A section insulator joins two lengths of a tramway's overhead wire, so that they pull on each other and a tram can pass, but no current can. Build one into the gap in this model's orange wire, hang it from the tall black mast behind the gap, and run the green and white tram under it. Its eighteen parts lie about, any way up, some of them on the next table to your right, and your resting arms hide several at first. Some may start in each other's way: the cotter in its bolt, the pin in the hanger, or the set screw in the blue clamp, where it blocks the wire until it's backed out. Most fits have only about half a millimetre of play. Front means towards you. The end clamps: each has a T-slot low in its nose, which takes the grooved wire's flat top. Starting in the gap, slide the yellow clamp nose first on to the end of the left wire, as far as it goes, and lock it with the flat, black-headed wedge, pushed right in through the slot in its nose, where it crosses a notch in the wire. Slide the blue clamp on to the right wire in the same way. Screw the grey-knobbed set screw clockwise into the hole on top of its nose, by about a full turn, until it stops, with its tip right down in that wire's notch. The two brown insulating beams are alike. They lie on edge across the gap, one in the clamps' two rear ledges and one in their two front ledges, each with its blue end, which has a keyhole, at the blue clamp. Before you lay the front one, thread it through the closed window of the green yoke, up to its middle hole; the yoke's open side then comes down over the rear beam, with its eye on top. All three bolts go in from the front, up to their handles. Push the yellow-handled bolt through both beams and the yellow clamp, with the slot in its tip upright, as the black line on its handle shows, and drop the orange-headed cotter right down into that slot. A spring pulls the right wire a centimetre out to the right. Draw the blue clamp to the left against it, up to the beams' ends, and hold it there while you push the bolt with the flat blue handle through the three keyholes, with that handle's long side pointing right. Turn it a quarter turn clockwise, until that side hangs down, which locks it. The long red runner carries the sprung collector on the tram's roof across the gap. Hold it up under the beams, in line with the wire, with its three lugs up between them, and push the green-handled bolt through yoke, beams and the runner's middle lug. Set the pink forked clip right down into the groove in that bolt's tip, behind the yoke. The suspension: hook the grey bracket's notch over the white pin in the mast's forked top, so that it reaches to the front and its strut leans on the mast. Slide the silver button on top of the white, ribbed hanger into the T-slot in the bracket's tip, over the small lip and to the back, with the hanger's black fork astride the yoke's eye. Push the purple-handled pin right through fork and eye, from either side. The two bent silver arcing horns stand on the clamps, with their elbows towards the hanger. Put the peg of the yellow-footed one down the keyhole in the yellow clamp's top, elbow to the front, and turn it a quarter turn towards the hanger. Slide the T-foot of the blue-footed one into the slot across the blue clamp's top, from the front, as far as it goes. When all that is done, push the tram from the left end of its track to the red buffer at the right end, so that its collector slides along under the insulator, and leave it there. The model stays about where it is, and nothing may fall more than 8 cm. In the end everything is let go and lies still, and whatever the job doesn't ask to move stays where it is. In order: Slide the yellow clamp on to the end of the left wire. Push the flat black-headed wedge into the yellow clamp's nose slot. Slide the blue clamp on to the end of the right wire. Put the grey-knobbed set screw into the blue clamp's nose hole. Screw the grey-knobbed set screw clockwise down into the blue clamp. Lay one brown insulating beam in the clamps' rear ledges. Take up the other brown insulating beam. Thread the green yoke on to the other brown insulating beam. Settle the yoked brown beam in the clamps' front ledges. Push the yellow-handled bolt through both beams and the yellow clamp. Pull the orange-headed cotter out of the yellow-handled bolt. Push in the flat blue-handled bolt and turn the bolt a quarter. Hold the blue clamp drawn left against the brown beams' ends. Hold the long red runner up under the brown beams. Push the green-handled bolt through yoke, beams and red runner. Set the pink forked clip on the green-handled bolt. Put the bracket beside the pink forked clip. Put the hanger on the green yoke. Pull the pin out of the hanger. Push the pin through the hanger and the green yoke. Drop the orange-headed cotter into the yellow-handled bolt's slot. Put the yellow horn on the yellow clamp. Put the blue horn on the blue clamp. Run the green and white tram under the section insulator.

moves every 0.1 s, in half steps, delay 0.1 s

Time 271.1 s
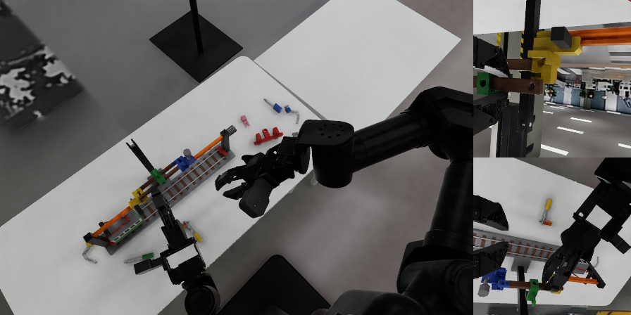C567 R484698306441581493430454555016e606632315 L431716313454500589499400500018e472702172

R535504524479530509500 Le478492499
R535504524478530511500 L500496500
R535504524478530511500
R535504524478530511500
R536502522481528510500
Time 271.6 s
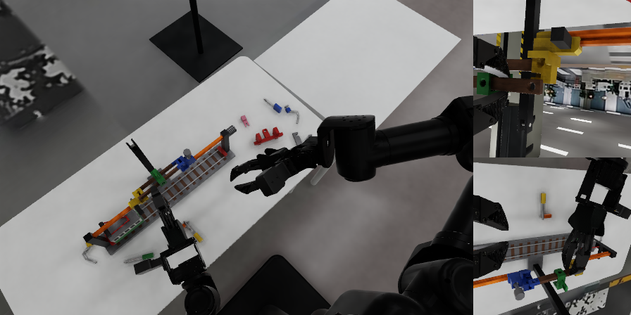C567 R493699312432573495452461579016e619633308 L431716313454500589499400500018e469701172

R538504523479528509500
R537506520478530511500 Le483494502
R537508525478530511500 Le481492501
R538510523479530509500 L501496503
R538508526479530509500
